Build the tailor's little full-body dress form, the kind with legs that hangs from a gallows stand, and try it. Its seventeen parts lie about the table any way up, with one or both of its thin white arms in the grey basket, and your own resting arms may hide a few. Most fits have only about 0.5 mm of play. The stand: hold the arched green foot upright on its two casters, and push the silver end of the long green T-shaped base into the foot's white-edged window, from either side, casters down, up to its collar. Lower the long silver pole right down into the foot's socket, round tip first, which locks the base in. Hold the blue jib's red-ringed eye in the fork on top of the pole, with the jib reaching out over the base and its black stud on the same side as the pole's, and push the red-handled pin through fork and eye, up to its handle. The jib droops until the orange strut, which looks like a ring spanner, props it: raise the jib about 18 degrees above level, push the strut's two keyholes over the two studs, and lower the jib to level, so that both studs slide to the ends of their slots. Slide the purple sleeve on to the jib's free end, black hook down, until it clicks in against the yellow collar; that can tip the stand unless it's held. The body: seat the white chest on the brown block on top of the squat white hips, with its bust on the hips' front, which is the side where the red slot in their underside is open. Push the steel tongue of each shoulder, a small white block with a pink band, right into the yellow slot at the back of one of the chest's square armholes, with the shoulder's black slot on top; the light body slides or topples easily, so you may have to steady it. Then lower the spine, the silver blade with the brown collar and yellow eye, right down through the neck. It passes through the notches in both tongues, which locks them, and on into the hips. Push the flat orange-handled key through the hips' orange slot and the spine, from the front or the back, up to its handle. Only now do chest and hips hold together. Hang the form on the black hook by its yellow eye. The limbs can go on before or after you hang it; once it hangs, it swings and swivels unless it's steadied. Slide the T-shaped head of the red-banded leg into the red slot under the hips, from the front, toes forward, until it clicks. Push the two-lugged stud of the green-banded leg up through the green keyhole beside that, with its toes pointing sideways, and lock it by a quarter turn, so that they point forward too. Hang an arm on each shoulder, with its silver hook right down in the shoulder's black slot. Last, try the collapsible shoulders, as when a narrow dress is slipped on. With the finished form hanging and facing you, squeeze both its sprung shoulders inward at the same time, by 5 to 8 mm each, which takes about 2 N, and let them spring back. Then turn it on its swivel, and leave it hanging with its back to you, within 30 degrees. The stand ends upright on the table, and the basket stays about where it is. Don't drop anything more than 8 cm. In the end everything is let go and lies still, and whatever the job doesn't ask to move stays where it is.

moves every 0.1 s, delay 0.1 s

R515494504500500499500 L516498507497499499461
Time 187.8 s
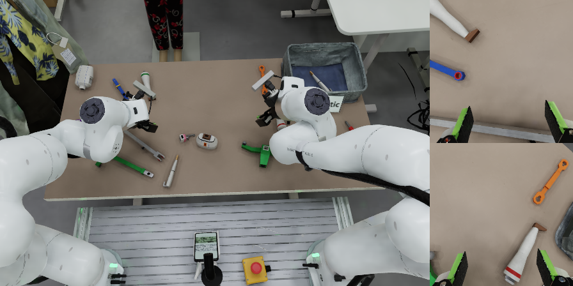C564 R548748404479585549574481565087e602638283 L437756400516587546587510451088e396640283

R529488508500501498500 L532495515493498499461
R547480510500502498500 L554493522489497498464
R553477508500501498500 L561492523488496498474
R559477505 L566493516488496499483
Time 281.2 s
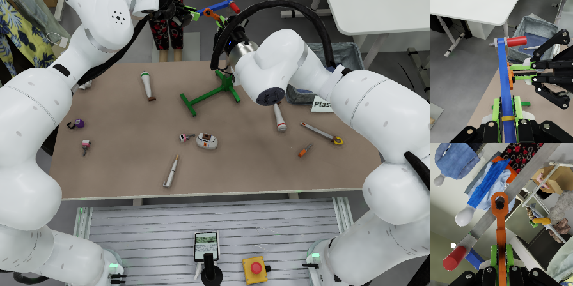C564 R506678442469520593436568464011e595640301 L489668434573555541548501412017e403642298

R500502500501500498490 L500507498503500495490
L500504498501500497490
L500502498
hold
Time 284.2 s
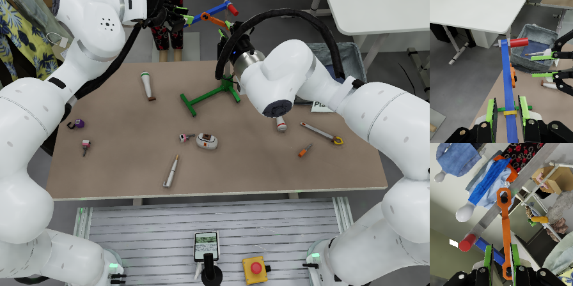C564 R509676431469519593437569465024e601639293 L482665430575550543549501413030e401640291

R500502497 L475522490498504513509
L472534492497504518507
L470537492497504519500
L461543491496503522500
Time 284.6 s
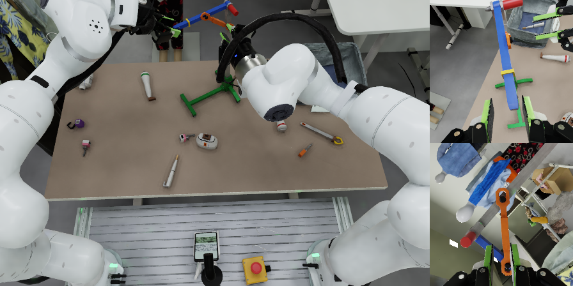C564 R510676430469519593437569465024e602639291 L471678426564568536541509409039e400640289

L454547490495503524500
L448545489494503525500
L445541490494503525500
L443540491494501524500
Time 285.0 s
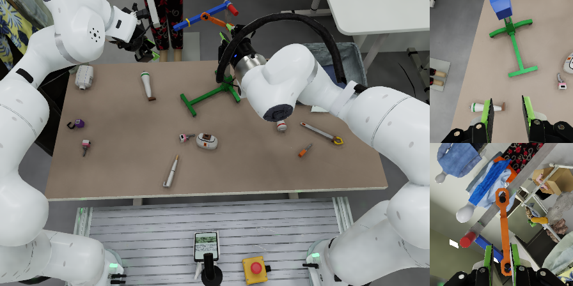C564 R509676430469519593437569465024e602639291 L449697422537589526532514406039e399640289

L444540492494500523500
L446542493494500522500
L448543494494501521500
L449545494494502521500
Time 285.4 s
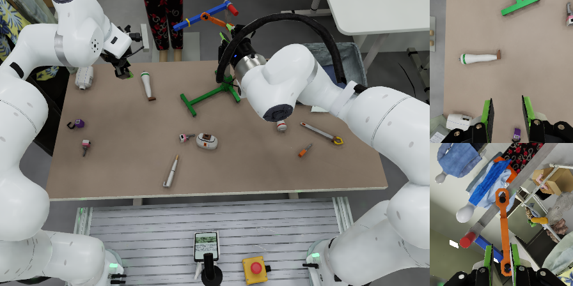C564 R509676430469519593437569465024e602639291 L426715418507598516525514404039e399640291

L450546494495502521500
L450544492495502521500
L450543491495504521500
L448540490494505521500
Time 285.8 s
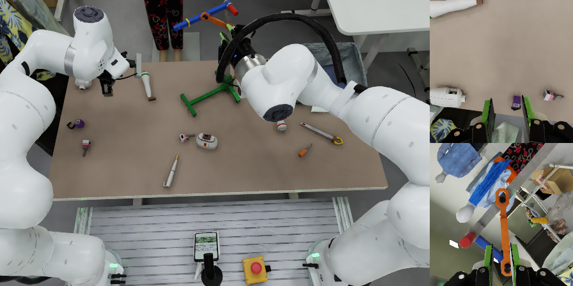C564 R509676430469519593437569465024e602639291 L408732414481598507518511402039e399641296

L448539490494506521500
L455532491495507519500
L461527491496507517500
L471518493497505512500
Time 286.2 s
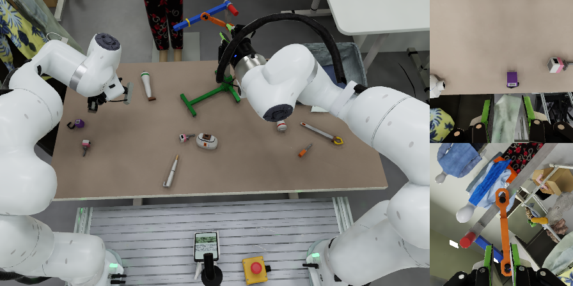C564 R509676430469519593437569465024e602639291 L386748408452588501504503400039e399642301

L477513495497504509500
L488505499499502504500
L496500499
L499498500
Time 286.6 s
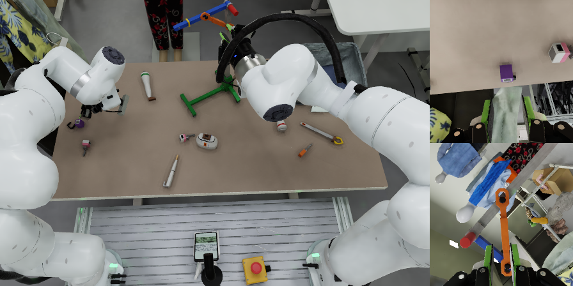C564 R509676430469519593437569465024e602639291 L381752407446584500500500400039e399643303

L499498499
hold
hold
hold
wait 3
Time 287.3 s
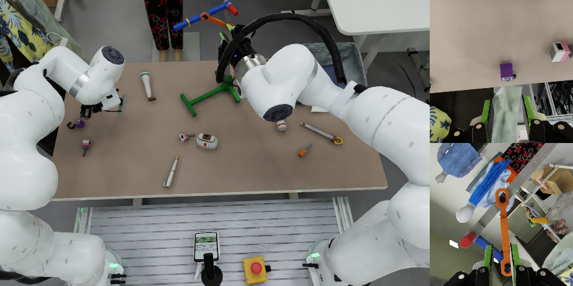C564 R509676430469519593437569465024e602639291 L380751407446584500500500400039e399643303

hold
L494509500
L488518500
L484526501
L484525503501501499500
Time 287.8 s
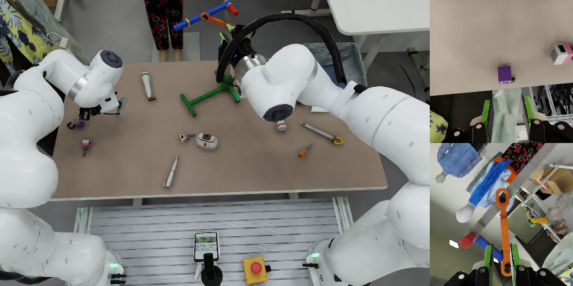C564 R510676430469519593437569465024e602639291 L376758406446584500501500400039e398643305

L487521503
L487520502
L490517502
L493513502
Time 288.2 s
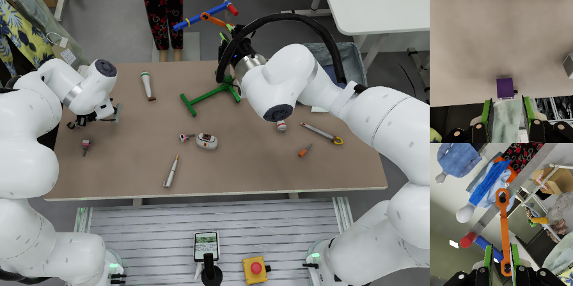C564 R510676430469519593437569465024e602639291 L372765406446584500500500400039e397644308

L497505502
L499501501
L499500501500500500461
L499500501500500500461
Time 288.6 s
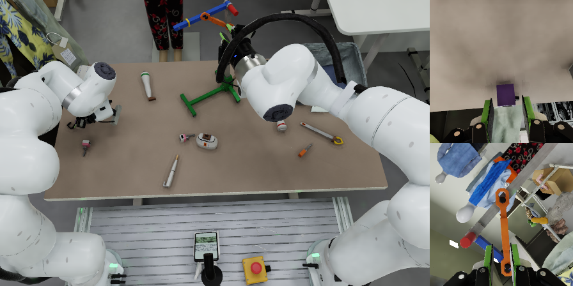C564 R510676430469519593437569465024e602639291 L370767406446584501500501400036e397645310

L499500501500500500464
L500500501500500500473
L500500501500500500479
L500501501500500500479
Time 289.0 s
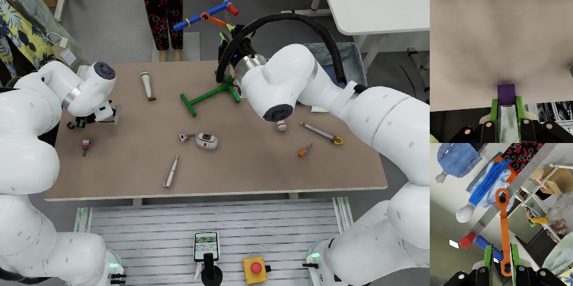C564 R510676430469519593437569465024e602639291 L370767407446584501500501400021e397645308

L500501501500500500479
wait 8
R497498500498502510504 L501486500
R493497500496505521500 L501472500
R488496499495506530500 L519460506504495493490
R486496500493507536500 L537461511507490486490
R486495500492507538500 L549465515508490482490
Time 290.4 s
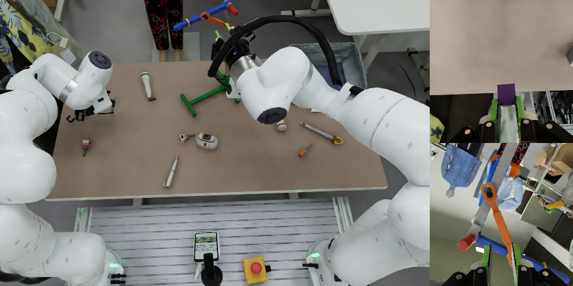C564 R506674429470516594411532467028e602639292 L378754411455589504508508401021e397643304

R486494500493506538500 L551467514508490481490
R486495499493506539500 L551464513507491480490
R486496499493506539500 L551462511507492481490
R486495499493505538500 L551461510506493481490
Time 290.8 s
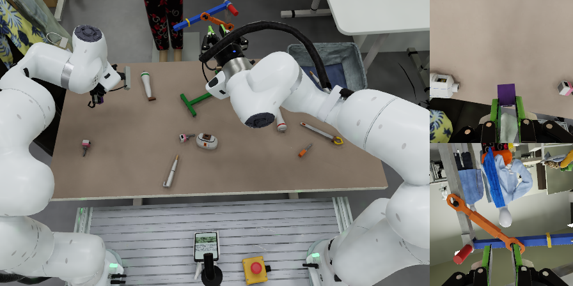C564 R501672428472512595407471476028e600639293 L399740418480597511526516405021e398642298

R486495499494505539500 L551461508506493481490
R487496498494504539500 L549458507505494481490
R487496497494504539500 L548456505505495482490
R488495497494504539500 L548454503504496482490
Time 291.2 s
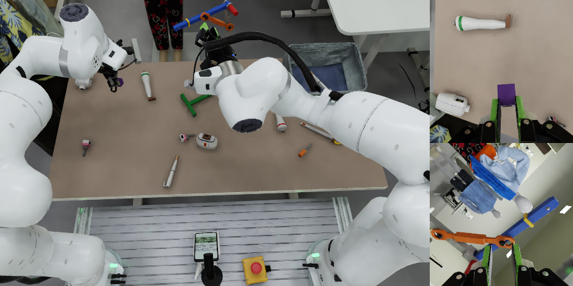C564 R497671427473507596434426487028e599639294 L418725422502598519538517409021e398641295

R488495498494504539500 L547454501504497481490
R488497498495502533500 L544453500503498481490
R490497498496502529500 L543451498504498482490
R494498499498501521500 L542449496503499482490
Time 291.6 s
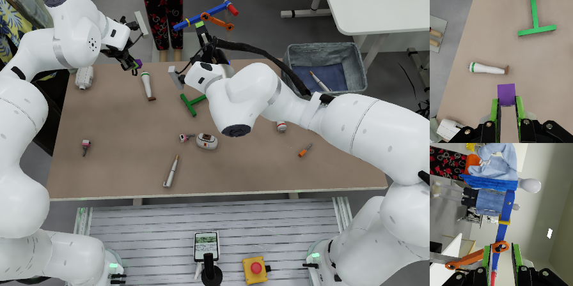C564 R493669425475503597487401500028e597639295 L440703425530591528548511413021e399640290

R494499499499501515500 L541448493503499482490
R497500500499500508500 L538447492502500482490
R498499500 L537446491502501482490
R498499501 L532451490502501485490
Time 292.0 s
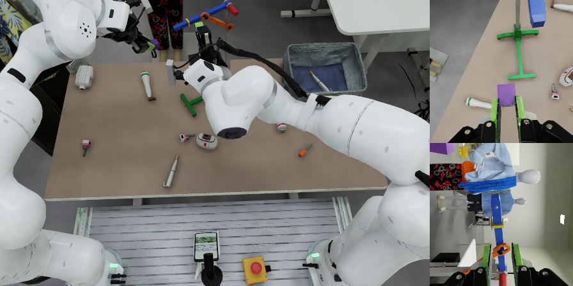C564 R492669425476502597500400502028e596639295 L455683423549581532551504414021e398640287

L526458491502501487490
L522476497501501492490
L520490504501501496490
L512499505
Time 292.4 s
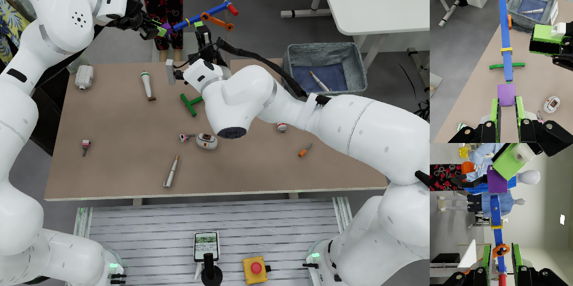C564 R491669425475502597500400502028e596639295 L466670422561572534550498413021e398640286

L505497501
L498495497
L499496497
hold
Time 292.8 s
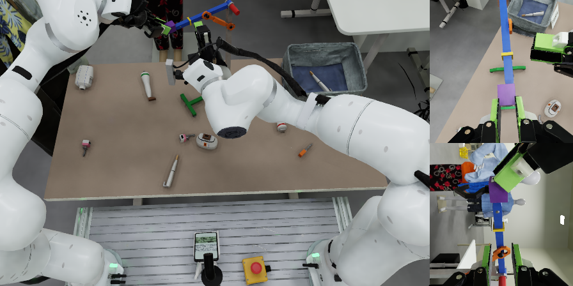C564 R491669425475502597500400502028e596639295 L468669423561571534550498413021e398640287

hold
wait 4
R498501507501500500500
R495503514
R494504519502500500500
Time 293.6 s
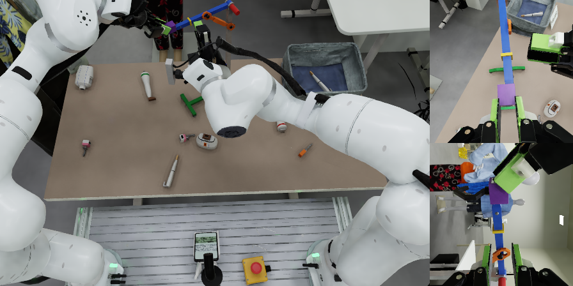C564 R490670428475501597500400501028e594640297 L468669423562571534550498413021e398640287

R494502518
R496499517
R496499516
R497499513
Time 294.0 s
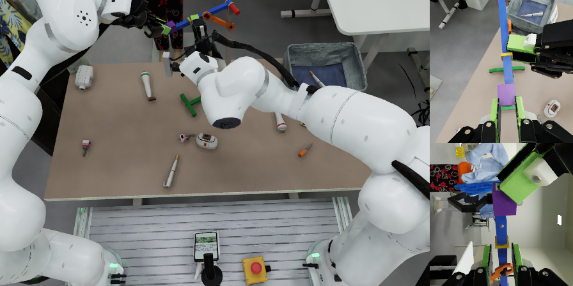C564 R488670435475500597500400500028e589641301 L468669423562571534550498413021e398640287

R497500510
R499499504
hold
R501500499500500500471
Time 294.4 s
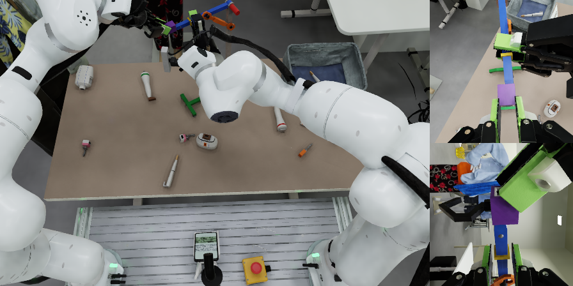C564 R487670437475500597500400500028e587642303 L468669423562571534550498413021e398640287

R501500499500500500471
R501500499500500500474
R501500499500500499484
R500500499500500500487
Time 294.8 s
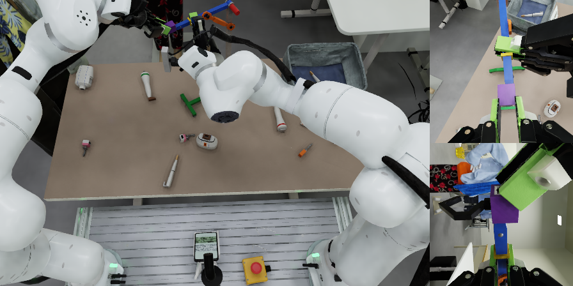C564 R487670437475500597500400499013e587642303 L468669423562571534550498413021e398640287

R500500500500501500487
R500500500500501500487
hold
hold
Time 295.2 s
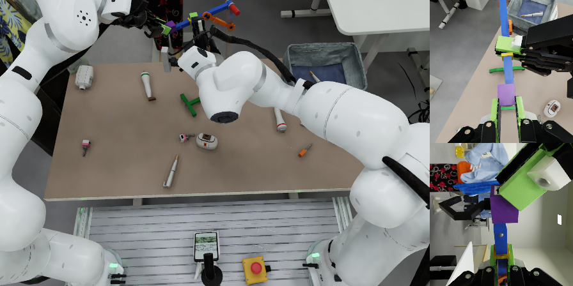C564 R488670437476500597500400499013e587642303 L468669423562571534550498413021e398640287

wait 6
L499502498
L498504495501500499490
L497504494502500499490
L498502496
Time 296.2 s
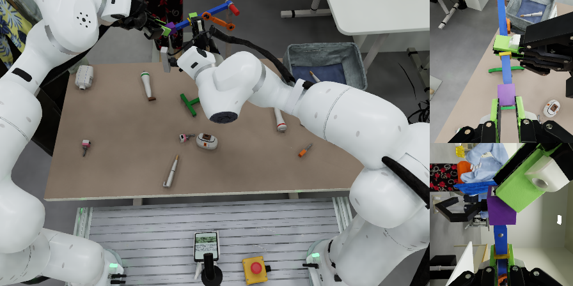C564 R487670437476500597499400499013e587642303 L468670421562570535550499413021e398640286

hold
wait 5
L500500501
L501500501
L503500502
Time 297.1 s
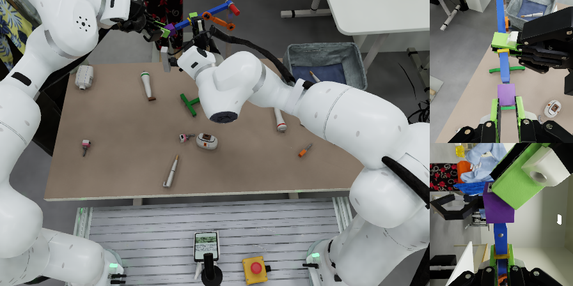C564 R487670437476500597499400499013e587642303 L468670421562570535550499413021e398640285

L504500502
L504500502
L503500502
L503500502
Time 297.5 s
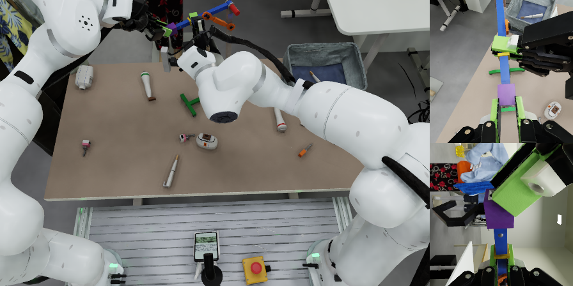C564 R487670437476500597499400499013e587642303 L469670422563570535550499413021e398640286

L503501502
L504501502
L504500502
L505500503
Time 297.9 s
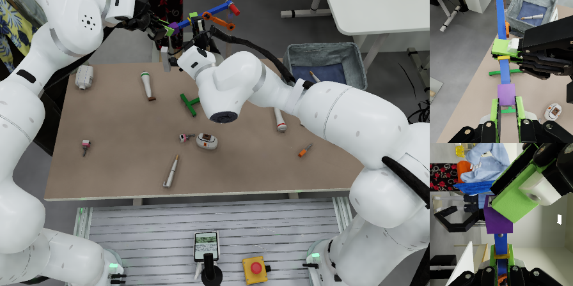C564 R488670437476500597499400499013e587642303 L471670423563570535550499413021e399640287

L506500504
L505500503
L505500503
L506500503
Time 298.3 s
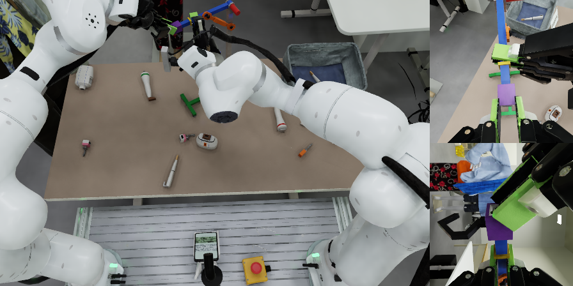C564 R488670437476500597499400499013e587642303 L473670424563570535549499413021e399640289

L505500503
L505500503
L506500503
L506500503
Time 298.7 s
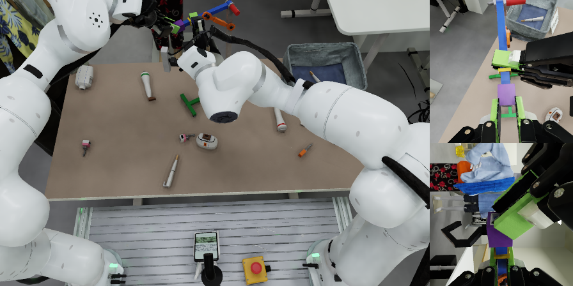C564 R487670437476500597499400499013e587642303 L475670425563570535550499413021e400640290

L506500503
L505500503
L505500503
L505500503
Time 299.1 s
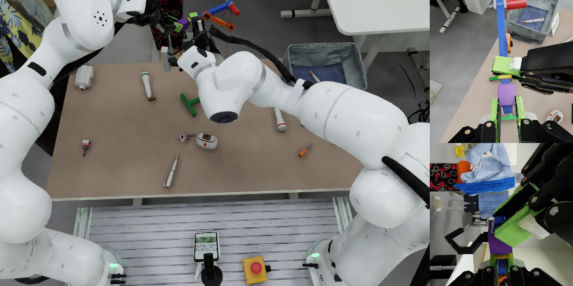C564 R487670437476500597499400499013e587642303 L477670426563570535550499413021e401640292

L505500503
L505500503
L505500503
L503500502
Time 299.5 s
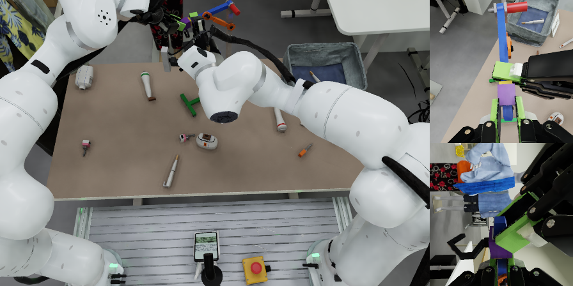C564 R488670438476500597499400499013e587642303 L478670427562570535550499413021e401641293

R498500499 L502501501
R498501499 L502501501
R498501499 L502501501
R498501499 L502501501
R498501499 L502501501
R498501499 L502501501
R498501499 L502501501
R498501499 L500501500
R498501499 L499500499
R498501499500499500514 L499501499500500500514
R498500499500499500513 L500500499500500500513
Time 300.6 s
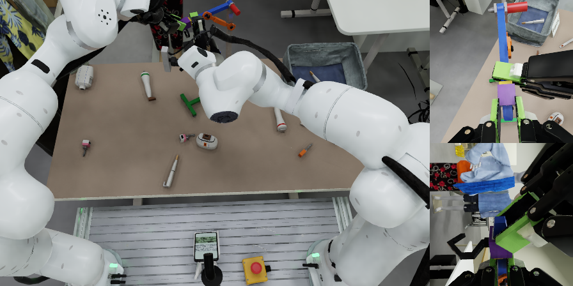C564 R488670437476499597499400499013e587642303 L478670427562570535550499413021e401641293

R499500500500500500513 L500500500500500500513
R503498502500501500505 L500500500500500500506
R503499502
hold
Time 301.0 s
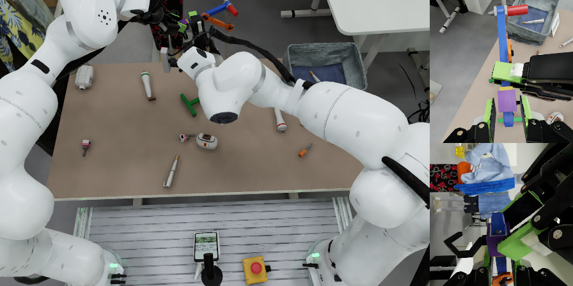C564 R487670437475500597499400500026e587642303 L478670427562570535550499413034e401641293

hold
hold
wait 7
R502500491 L492492496
R504500482 L484483492
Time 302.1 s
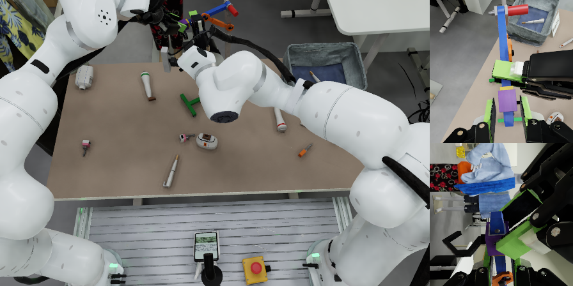C564 R487670437475500597499400500025e588641302 L478669427562570535550499413034e400640292

R506500476 L472475488
R507501476 L465474489
R511509486496507500539 L464481495
R516514494492514501539 L467486498
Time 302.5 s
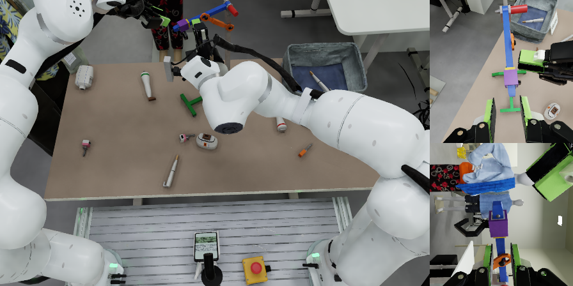C564 R491671428478502598500400502028e592640298 L464659423562570536550499413034e398640288

R519529500485520499536 L476492499
R522541502480522498527 L482494498
R522553497475521496517 L492497498
R518556490473519496508 L498499499
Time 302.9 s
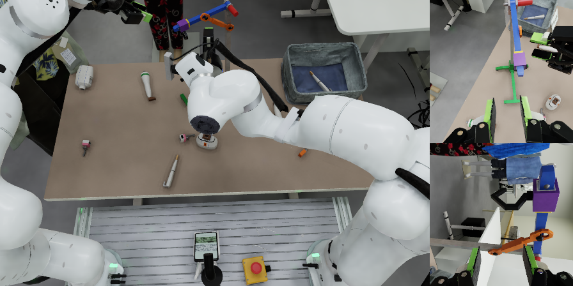C564 R500685428505526597501403526061e589641299 L456657423562570535550499413034e397640286

R511561480471516496500
R505561478470513496500
R497562474470509497500
R493560472470507498500
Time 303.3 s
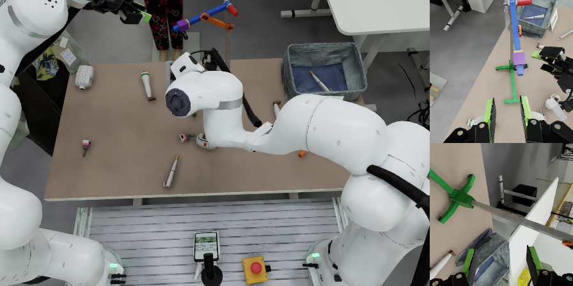C564 R505712420527562573504423564065e580643304 L456656422562570535550499413034e397640286

R487557467470505499500
R484554465470503500500
R480548461471502502500
R478545458471501502500
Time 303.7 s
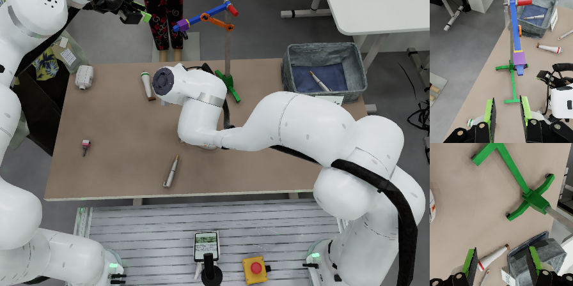C564 R498739403531589533507463593065e569650311 L456656422562570535550499413034e397640286

R478535461475500503500
R480528466479499504500
R486517475485499503500
R490511481489500502500
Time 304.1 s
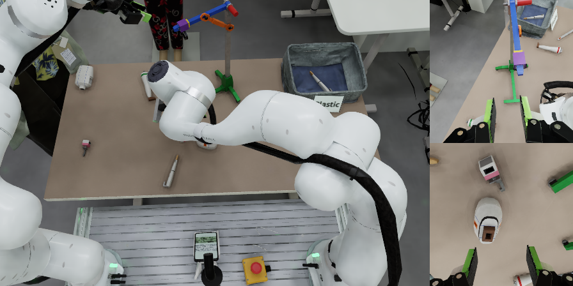C564 R491751388527596503507495600065e563654316 L456656422562570535550499413034e397640286

R494505491494500501500
R499502497
hold
R501500498
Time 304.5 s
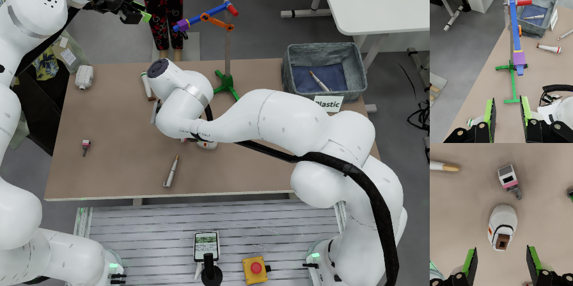C564 R489753386526597498507500600065e562656317 L456656422562570535550499413034e397640286

R501501499
hold
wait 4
R504510501500508500500
R507521503501517500500
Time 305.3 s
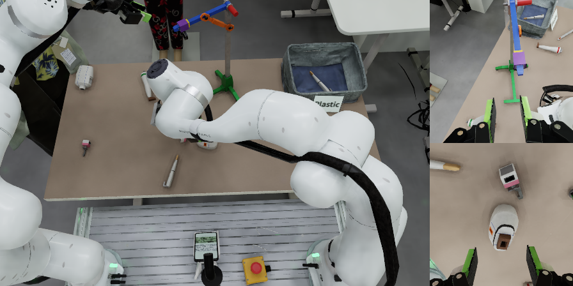C564 R490754385527596497512500599065e562656318 L456656422562570535550499413034e397640286

R508529503500516500500
R506528502500512501500
R505524498500506501500
R506523498
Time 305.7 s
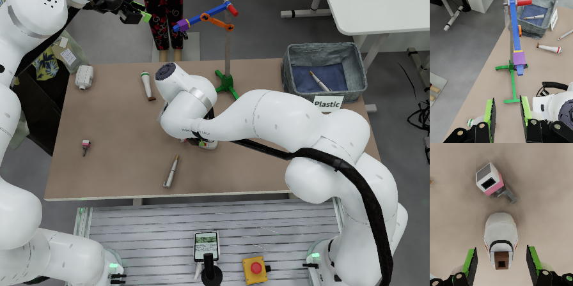C564 R493765386526596492530500595065e561658320 L456656422562570535550499413034e397640286

R504519498
R503514499
R502506500
R501502500
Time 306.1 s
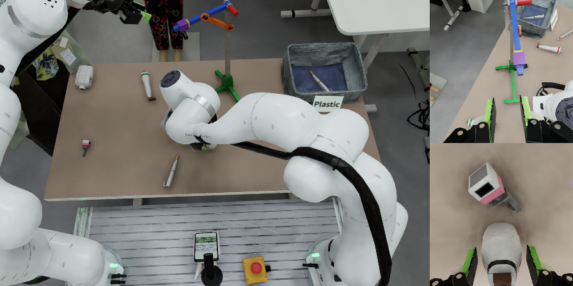C564 R494771386526596492530500595065e560659321 L456656422562570535550499413034e397640286

R500499501500500500460
R500499501500500500460
R500500500500500500460
R501501500500500500460
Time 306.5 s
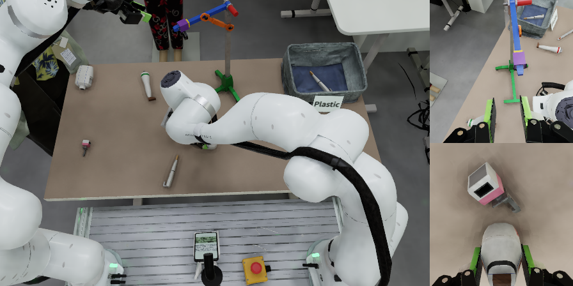C564 R494771386526596492530500595049e560659321 L456656422562570535550499413034e397640286

R501501500500500500460
R500501500500500500460
R500501500500500500460
hold
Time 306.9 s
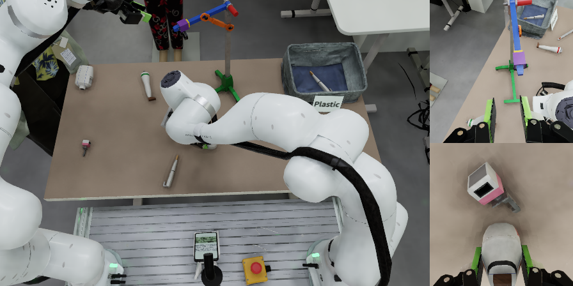C564 R494771386526596492530500595049e561658320 L456656422562570535550499413034e397640286

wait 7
R500487500
R500473500500501500490
R500472497503515502490
R500482493505528504490
R501498492505533505490
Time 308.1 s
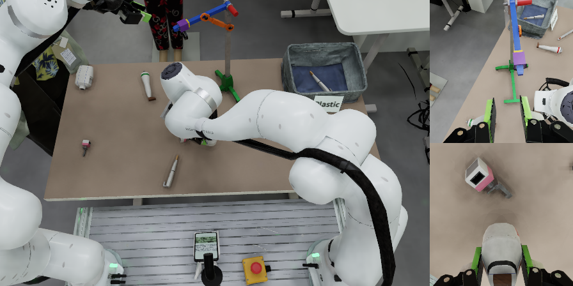C564 R494763385522597491545498589049e563656318 L456656422562570535550499413034e397640286

R500499492505536505490
R500496492504537505490
R501496491504537505490
R502497493503537504490
